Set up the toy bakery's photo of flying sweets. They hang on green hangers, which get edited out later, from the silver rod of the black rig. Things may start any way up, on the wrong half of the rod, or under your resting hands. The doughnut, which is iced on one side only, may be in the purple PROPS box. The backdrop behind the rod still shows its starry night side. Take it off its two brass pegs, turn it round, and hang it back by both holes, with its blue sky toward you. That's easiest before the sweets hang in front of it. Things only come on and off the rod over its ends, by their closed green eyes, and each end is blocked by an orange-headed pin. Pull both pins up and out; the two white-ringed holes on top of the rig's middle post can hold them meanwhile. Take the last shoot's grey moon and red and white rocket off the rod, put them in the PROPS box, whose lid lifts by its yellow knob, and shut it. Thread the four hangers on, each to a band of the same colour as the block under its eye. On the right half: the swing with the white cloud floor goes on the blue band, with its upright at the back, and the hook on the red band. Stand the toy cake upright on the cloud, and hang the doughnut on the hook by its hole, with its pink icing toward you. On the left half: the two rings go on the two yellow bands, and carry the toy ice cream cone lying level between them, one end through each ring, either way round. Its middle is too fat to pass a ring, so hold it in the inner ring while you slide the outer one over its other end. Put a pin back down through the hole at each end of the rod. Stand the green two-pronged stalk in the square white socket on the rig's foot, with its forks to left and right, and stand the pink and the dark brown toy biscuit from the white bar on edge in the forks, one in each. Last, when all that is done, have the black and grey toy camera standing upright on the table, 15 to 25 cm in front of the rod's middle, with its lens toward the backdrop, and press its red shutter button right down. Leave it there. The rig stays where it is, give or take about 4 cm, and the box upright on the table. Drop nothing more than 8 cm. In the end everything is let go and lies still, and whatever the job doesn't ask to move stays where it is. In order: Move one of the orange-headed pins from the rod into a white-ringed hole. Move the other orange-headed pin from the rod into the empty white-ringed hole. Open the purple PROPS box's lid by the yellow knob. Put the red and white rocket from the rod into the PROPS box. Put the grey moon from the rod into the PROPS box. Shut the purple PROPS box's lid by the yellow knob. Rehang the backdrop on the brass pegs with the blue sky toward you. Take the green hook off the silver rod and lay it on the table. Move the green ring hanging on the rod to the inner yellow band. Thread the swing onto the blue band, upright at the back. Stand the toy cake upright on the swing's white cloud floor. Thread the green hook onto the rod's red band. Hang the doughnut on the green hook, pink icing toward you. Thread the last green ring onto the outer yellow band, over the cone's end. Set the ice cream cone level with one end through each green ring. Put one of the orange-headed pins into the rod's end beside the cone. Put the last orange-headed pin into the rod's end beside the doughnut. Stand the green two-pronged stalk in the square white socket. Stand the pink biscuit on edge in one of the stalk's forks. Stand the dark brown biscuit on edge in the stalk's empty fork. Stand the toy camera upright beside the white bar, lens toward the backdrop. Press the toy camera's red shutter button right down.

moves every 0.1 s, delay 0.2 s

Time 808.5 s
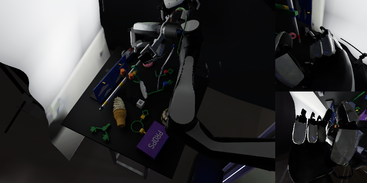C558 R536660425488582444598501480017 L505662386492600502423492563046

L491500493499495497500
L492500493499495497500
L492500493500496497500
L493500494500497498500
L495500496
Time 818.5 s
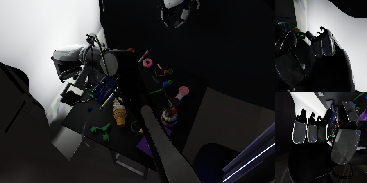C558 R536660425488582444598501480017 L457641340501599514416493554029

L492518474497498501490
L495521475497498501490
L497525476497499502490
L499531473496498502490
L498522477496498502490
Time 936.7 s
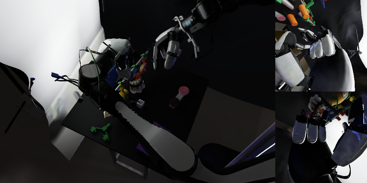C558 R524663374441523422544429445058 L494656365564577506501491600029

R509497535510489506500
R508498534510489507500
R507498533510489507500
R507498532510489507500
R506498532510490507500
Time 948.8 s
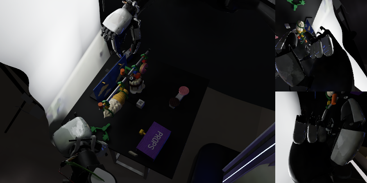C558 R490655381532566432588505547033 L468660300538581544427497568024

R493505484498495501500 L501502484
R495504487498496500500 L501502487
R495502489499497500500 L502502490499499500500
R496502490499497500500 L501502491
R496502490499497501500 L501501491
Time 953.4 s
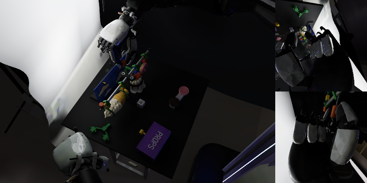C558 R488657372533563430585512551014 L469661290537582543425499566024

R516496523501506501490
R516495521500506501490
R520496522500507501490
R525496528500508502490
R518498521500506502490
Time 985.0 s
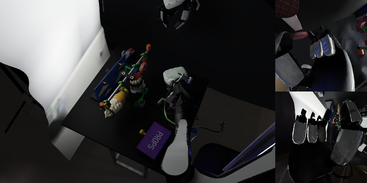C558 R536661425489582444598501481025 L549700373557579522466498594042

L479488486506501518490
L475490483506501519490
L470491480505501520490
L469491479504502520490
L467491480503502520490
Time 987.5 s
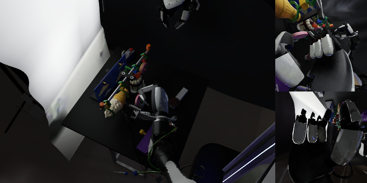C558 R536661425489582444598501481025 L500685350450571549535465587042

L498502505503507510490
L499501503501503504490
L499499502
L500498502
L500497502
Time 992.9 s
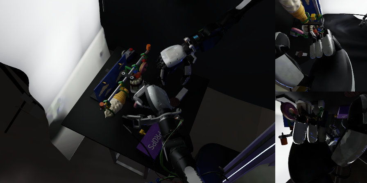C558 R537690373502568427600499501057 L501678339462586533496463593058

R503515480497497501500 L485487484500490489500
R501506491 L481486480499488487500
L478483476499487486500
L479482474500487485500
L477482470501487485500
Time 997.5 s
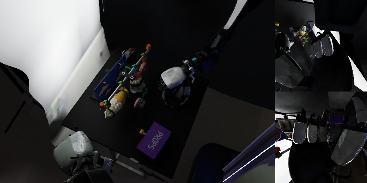C558 R539707359505563422600501507042 L470660290537582543425499566058

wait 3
R500487501
R500475500
R497473501504499505490
R495478501508497509490
R494485499510495511490
R492488497510493513490
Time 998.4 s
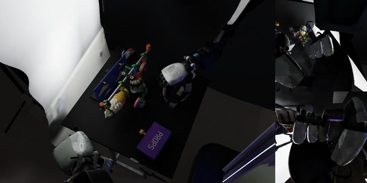C558 R538701360503567426600505509042 L470660290537582543425499566058

R488489497511493513490
R485490499512494514490
R484490498511495513490
R484491499512494513490
R484490498512494513490
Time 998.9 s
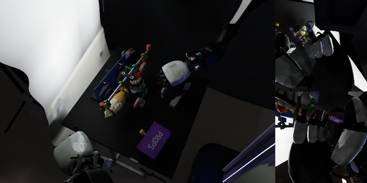C558 R533696361494581442595523522042 L470660290537582543425499566058

R484490499512495513490
R485489498512495513490
R485489497512494513490
R485489497512494513490
R484490498512495513490
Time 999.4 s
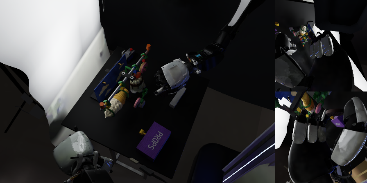C558 R525691362479590461585536538042 L470660290537582543425499566058

R484490498512495513490
R484491498512495513490
R484491498513495513490
R484491498513495513490
R485493497513495513490
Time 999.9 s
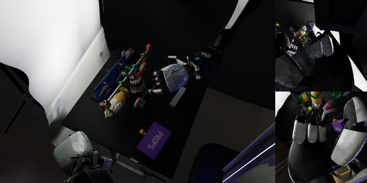C558 R518686362461590480571543555042 L470660290537582543425499566058

R486494498513496513490
R491498498507497507490
R493500499506498505490
R491500501508498507490
R492501500508497507490
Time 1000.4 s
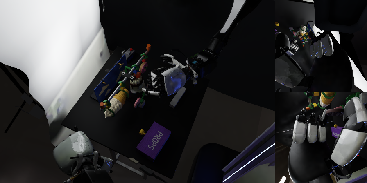C558 R511682362444583494558544568042 L470660290537582543425499566058

R495501499505498505490
R495502500505499505490
R494503501507498506490
R493504501508498506490
R494504501507498505490
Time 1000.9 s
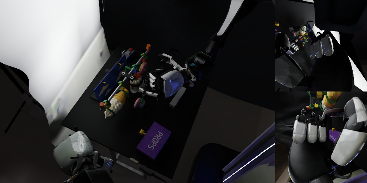C558 R508682363436577502551541575042 L470660290537582543425499566058

R497503500503499503490
R499502499
hold
hold
hold
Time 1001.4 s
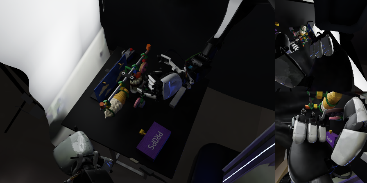C558 R506683363431572506548538579042 L470660290537582543425499566058

hold
R502502498501500500490
R504505497502501500490
R504506496
R503504496
R502501497
hold
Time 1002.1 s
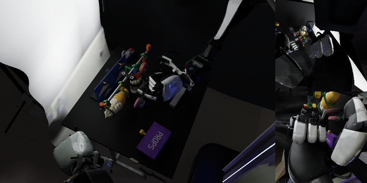C558 R507685363431572509548537579042 L470660290537582543425499566058

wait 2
R500503500501501500490
R500506501501502500490
R501508501
R501508500
R500508501
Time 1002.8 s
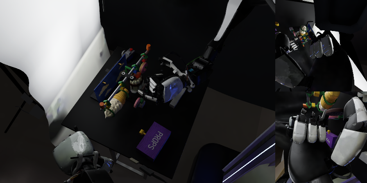C558 R507686362431572510549536579042 L470660290537582543425499566058

R500506501
R500503500
hold
hold
hold
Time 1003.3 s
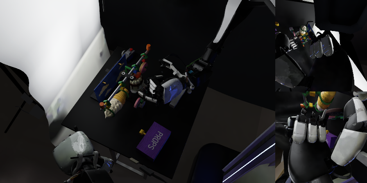C558 R507689363431572510550536579042 L470660290537582543425499566058

R499500500500501500525
R499500500500501500525
R500501499500500500521
R500500500500500500512
R499500501500500500508
R500500501500500500506
hold
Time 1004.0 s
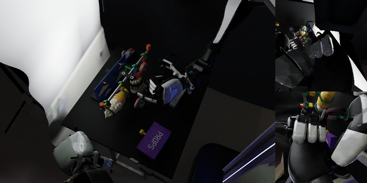C558 R507689363431572511550536579056 L470660290537582543425499566058

hold
hold
R511496496
R522491492
R527488490497502498500
R526487491495504496500
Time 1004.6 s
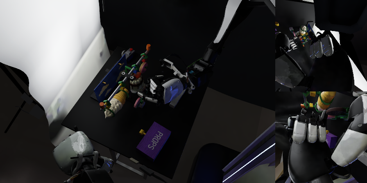C558 R509688363431571511550536579058 L470660290537582543425499566058

R518483499491508494500
R511479506488511493500
R504474516488513493500
R500471524489514493500
R497470532489515493505
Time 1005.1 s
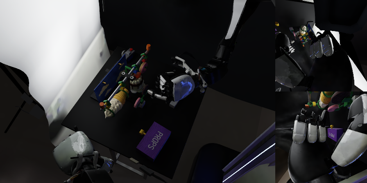C558 R518681362439579510563540567058 L470660290537582543425499566058

R495469536489515494505
R494473538490514495505
R494477537491512495505
R495482531493510496500
R495484533492510497505
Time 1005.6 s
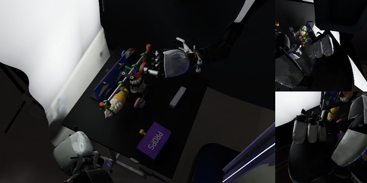C558 R516668376451587507581542542060 L470660290537582543425499566058

R495487536490511496505
R496489533493509497500
R496492534492510497505
R496497536490511495500
R496498531492509496500
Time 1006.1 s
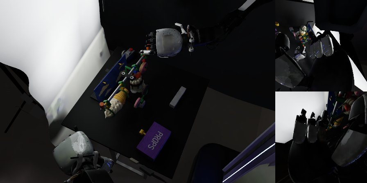C558 R514663390458591501589541523062 L470660290537582543425499566058

R494501532491509496505
R492506534489510495505
R493506527492508497500
R491508528493508497505
R489513528491509496500
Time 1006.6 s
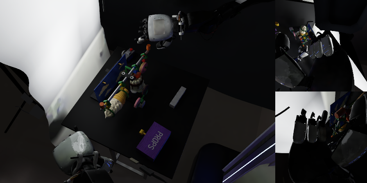C558 R511664405465594492594535502063 L470660290537582543425499566058

R489514524491508496500
R486516525492509496505
R483520524490510496500
R483519520491508497500
R482521518492509496500
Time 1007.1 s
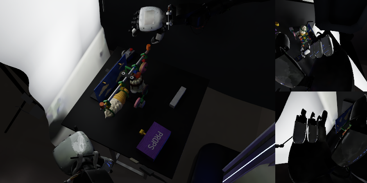C558 R506670417469594484594528483065 L470660290537582543425499566058

R479525516490511496500
R482521510492509497500
R483522507492510497500
R481526505490513496500
R486519501493508497500
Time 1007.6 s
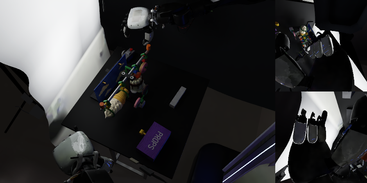C558 R498679425471592474591519464066 L470660290537582543425499566058

R487518499494507497500
R488519500493509497500
R488519500493509497500
R490516499494507498500
R492513499495506498500
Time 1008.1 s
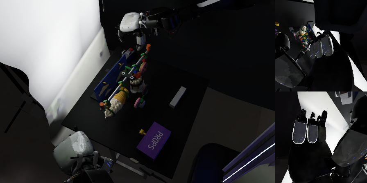C558 R492689426471590466585508448066 L470660290537582543425499566058

R494512499496505498500
R494509499497504499500
R495508499498503499500
R495508499498503499500
R495508499497503499500
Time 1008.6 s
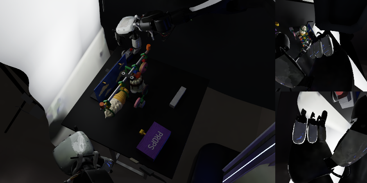C558 R488694427470588463580502440066 L470660290537582543425499566058

R496508500497503499500
R498505500
R499502500
hold
hold
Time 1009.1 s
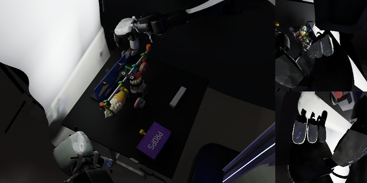C558 R487697427469587461577499436066 L470660290537582543425499566058

R501507499501499500500
R502514499
R503518500
R502516500501498499500
R501512500
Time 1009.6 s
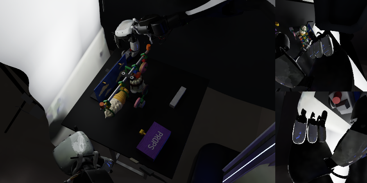C558 R487700427469587461577499436066 L470660290537582543425499566058

R500507500
R500506500
R500507499
R501509499
R501509500
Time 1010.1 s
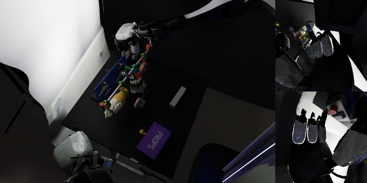C558 R488704427470587461578499437066 L470660290537582543425499566058

R500508500
R500505500500500500460
R500502499500500500460
R500501500500500500460
R500501500500500500460
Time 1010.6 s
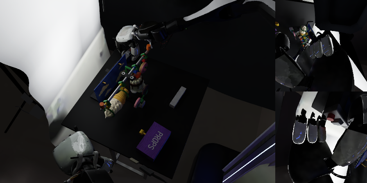C558 R488707427470587461578499437054 L470660290537582543425499566058

R500501500500500500460
R500501500500500500460
R501501500
R501500499
R501500499
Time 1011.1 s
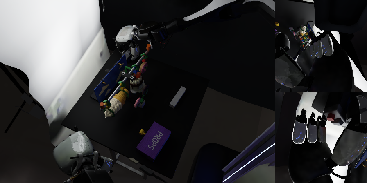C558 R488707427470587461578499437051 L470660290537582543425499566058

R500500501
R500487501
R501474501
R512471496495504498490
R522472492492508496490
R519484495494507497490
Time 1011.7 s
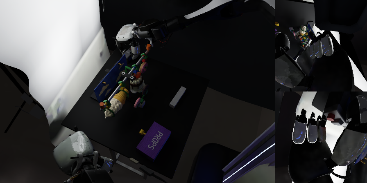C558 R489703426472588461578497438051 L470660290537582543425499566058

R522493494495504497490
R529499491495502496490
R536500488494502496490
R527499493497502497490
R528500494498502498490
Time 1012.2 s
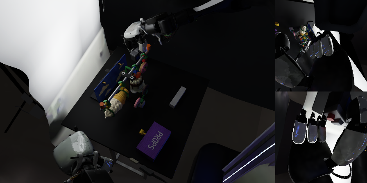C558 R501699421475585454573486433051 L470660290537582543425499566058

R531500491497502498490
R537500489497502498490
R526499493498502499490
R526499491500502498490
R528499486500503499490
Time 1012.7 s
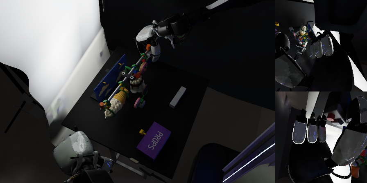C558 R513700417476583450570479432051 L470660290537582543425499566058

R533499480500502498490
R524499485
R520498482501501500490
R520497477502502501490
R525497471503501500490
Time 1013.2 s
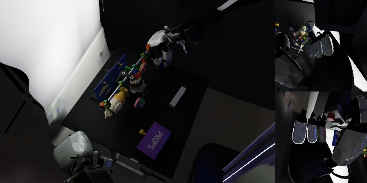C558 R527700409477584451567476429051 L470660290537582543425499566058

R517498476
R512497475502499500490
R510496471504499502490
R512496463504498502490
R510497465502496501490
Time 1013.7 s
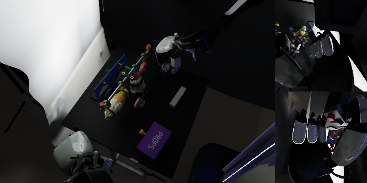C558 R535699399475586455564480426051 L470660290537582543425499566058

R505496466502497502490
R501494465503497503490
R500493460504496504490
R501495467502496503490
R496496466502495502490
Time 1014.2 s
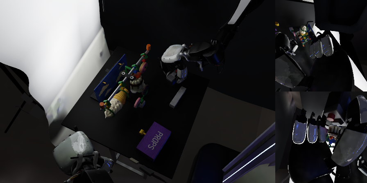C558 R539698384473588460567487427051 L470660290537582543425499566058

R493496465503496502490
R489495459503494503490
R492496469501495502490
R492497469500494503490
R491497468501494504490
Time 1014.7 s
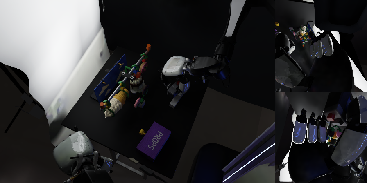C558 R538696368474588461573492432051 L470660290537582543425499566058

R490497461501492504490
R493498469500494502490
R493503469500491503490
R493507471502488505490
R494510470501487505490
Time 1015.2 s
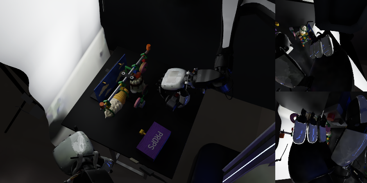C558 R535696354474588459580496439051 L470660290537582543425499566058

R499507480500492502490
R498509490500496501490
R498512497501497501490
R497510498
R499510498
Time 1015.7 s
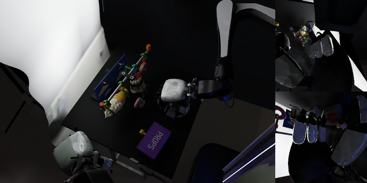C558 R533700345475587458587501451051 L470660290537582543425499566058

R498508499
R498507500
R498504500
R498503499
R498504499
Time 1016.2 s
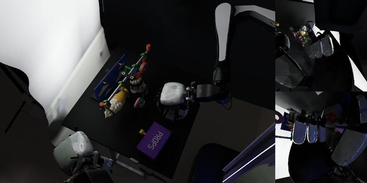C558 R533705345476587458588501452051 L470660290537582543425499566058

R498506499
R499507499
R498503499
R499502499
hold
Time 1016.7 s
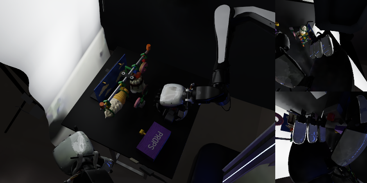C558 R533707345475587458588502452051 L470660290537582543425499566058

hold
R500501500500500499524
R500501500500500499524
R500501500500500500520
R499499500500500501511
